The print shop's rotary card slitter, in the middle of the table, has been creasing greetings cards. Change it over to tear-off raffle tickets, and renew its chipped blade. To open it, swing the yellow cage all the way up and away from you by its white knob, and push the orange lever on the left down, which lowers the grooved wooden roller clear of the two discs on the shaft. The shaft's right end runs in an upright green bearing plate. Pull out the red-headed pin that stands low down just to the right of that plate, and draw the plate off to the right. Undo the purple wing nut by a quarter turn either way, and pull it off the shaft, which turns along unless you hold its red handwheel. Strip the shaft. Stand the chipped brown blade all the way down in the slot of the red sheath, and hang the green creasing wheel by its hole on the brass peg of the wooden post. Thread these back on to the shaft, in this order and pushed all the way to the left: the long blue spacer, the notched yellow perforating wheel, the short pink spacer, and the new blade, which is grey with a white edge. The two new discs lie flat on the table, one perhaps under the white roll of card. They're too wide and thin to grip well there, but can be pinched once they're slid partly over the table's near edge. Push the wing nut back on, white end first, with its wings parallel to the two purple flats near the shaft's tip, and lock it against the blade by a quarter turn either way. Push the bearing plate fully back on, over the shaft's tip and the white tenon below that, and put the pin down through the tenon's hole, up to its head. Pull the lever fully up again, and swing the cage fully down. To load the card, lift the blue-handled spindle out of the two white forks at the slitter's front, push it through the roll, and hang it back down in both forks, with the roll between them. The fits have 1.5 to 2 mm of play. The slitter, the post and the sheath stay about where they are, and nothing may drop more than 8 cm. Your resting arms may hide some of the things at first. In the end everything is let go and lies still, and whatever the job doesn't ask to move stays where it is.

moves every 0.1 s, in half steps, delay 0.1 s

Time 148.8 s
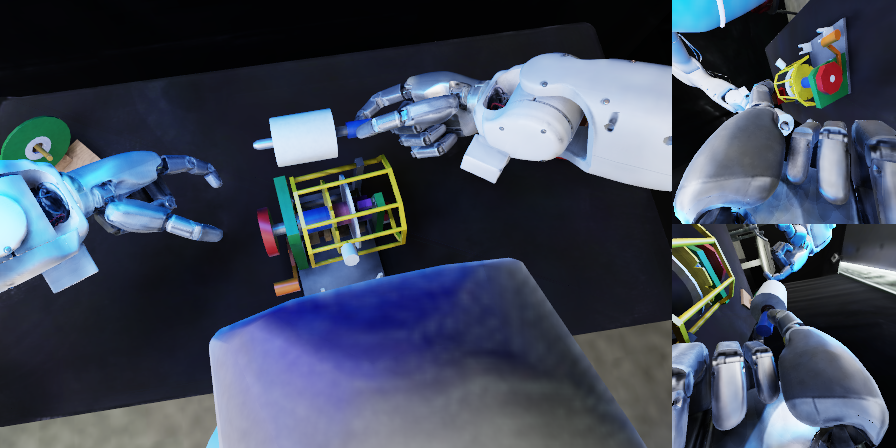C576 R509639317409517462508418444017e613580269 L461640286574563476480555581083e392587201

L490520461498490491500
L497504493
hold
hold
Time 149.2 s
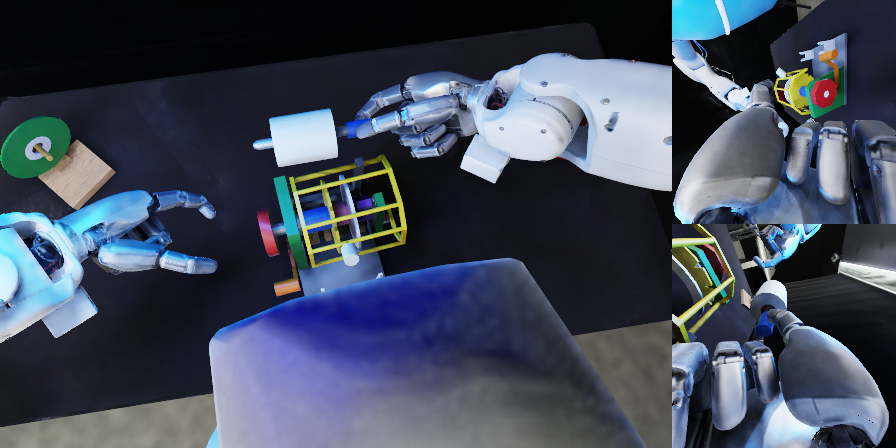C576 R509639317409517462508418444017e615580268 L459644279579558479478558579083e392593190

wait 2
R529500477502500500490
R559502453504498501490
R569504451
R567502450502498502490
R568504449504498501490
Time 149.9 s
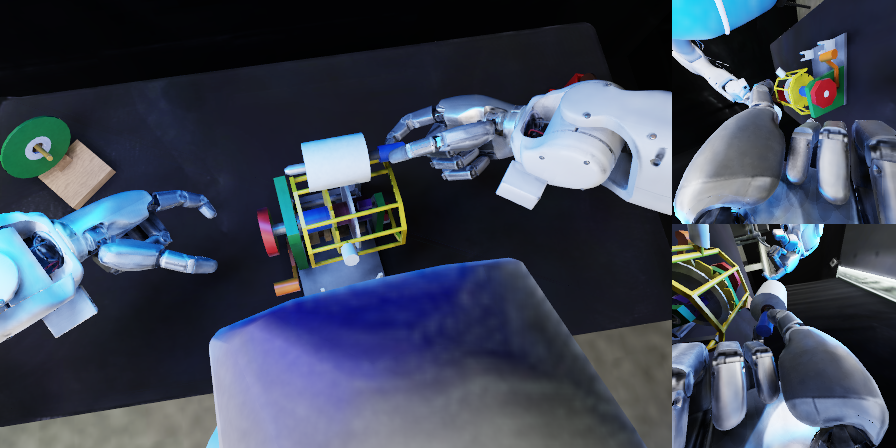C576 R520640308410517461510419442017e624581259 L459644279579558479478558579083e392593190

R568508449
R566510448502498500490
R564512448
R560518445502500500490
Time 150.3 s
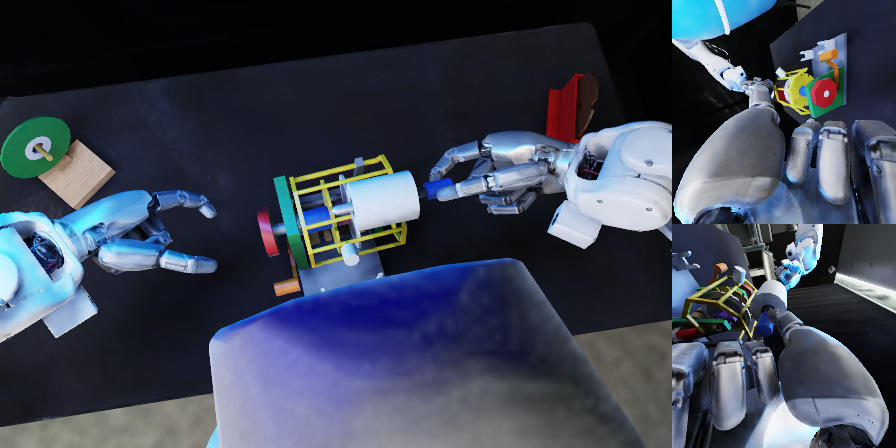C576 R535642296410518460511420441017e635585242 L459644279578558479478558579083e392593190

R559522443
R548532443502498502490
R536542442504498503490
R508552451504498501490
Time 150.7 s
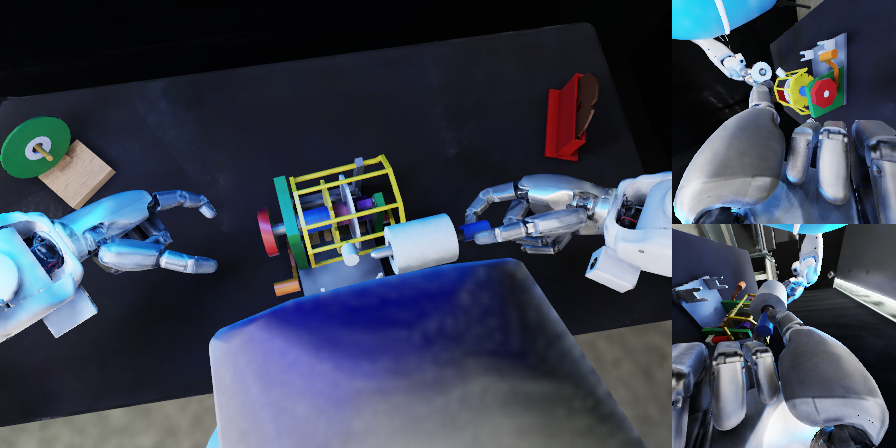C576 R547648283411518459512422439017e641593225 L459644279578558479478558579083e392593190

R484560460
R462558474
R450556486502498500490
R453554492
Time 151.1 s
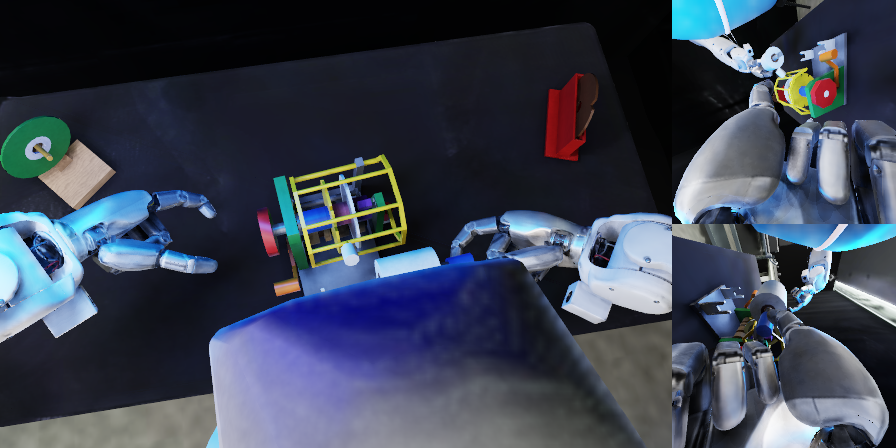C576 R542661276411518459513423437017e639592231 L459644279578558479478558579083e392593190

R456552493
R456546495e462514574
R456542495e463522560
R458532496
